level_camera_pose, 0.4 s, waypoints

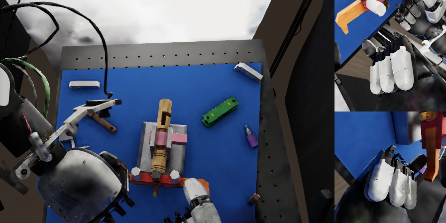R 43 585 153, 27 -4 96, -5 -100 -3, 19, tips 47 97 65, 49 50 71, 27 75 4, 40 74 -11, 54 71 -26. L -112 558 153, -24 97 -3, 61 12 -78, 38, tips 29 -107 72, 29 -46 75, 13 -73 13, 26 -76 -3, 41 -77 -15. Camera 684, 0 89 46, 100 0 0
R511646288527496596495400497019t500500500i500500500m500500500r500500500l500500500 L472639288476597497561512422038t500500500i500500500m500500500r500500500l500500500

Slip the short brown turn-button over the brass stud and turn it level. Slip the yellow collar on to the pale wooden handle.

R513647279522503597517402499028 L451655283488598484582501442053t499496501i500504501
